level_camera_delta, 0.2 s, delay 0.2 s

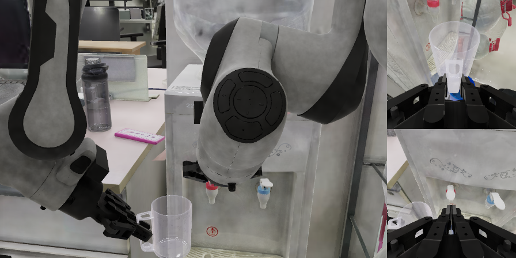R 43 319 609, -3 64 77, 100 0 4, 1. L -98 429 619, 73 65 19, 26 -2 -97, 17. Camera 399, 0 35 94, 100 0 0

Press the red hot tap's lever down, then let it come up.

R500500500500500500499 L555554512502491499483
